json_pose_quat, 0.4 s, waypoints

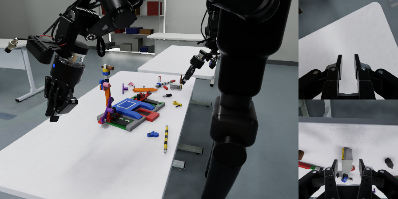R 290 -297 58, 49 7 -87, -14 99 0, 46. L 465 524 197, 38 19 -91, 88 -39 28, 23. Camera 28 912 470, 34 -85 -40, -93 -37 0
{"right": {"position": [0.290, -0.297, 0.058], "rotation": [0.255, -0.066, 0.964, 0.019], "gripper": 0.046}, "left": {"position": [0.465, 0.524, 0.197], "rotation": [0.028, 0.807, 0.550, 0.214], "gripper": 0.023}}

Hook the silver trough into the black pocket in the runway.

{"right": {"position": [0.306, -0.295, 0.023], "rotation": [0.261, -0.063, 0.963, 0.016], "gripper": 0.047}}
